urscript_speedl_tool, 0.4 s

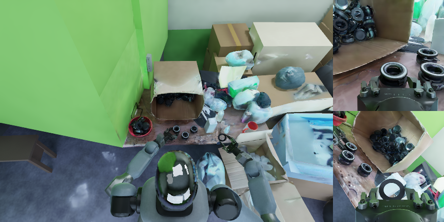R 397 1202 590, -39 35 85, 60 -60 53, 57. L 79 1350 736, 62 37 69, 74 0 -67, 62. Camera 1369, 0 83 57, 100 0 0

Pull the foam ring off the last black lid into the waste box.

speedl(in_tool([-0.104, 0.054, -0.086, -0.32, -0.30, 0.25]), a=5) # right
rq_move(124) # right
speedl(in_tool([0.011, 0.002, -0.029, 0.00, 0.00, 0.00]), a=5) # left
rq_move(56) # left
